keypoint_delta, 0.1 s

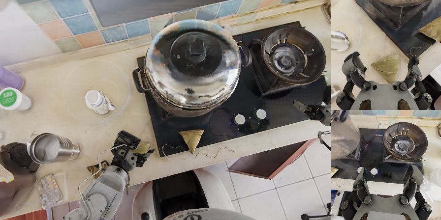R 465 654 201, -27 57 78, 95 0 32, 104. L -105 791 68, 30 62 72, 90 7 -44, 119. Camera 863, 0 97 23, 100 0 0

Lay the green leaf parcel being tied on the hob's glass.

R500500500496500498505500501 L496501498502498504491499500
